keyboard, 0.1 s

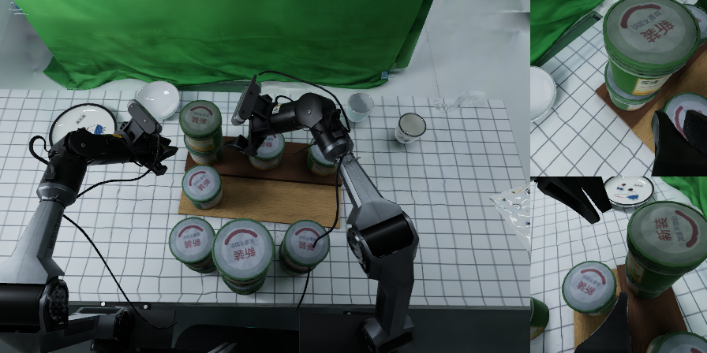R -53 720 406, -73 66 18, 26 3 96, 77. L -203 731 367, 53 74 41, 64 -3 -77, 19. Camera 938, 2 93 38, 100 -2 0

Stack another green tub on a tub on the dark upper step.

R> a2 f9 s11 l2 z22 L> a3 f9 s8 x19
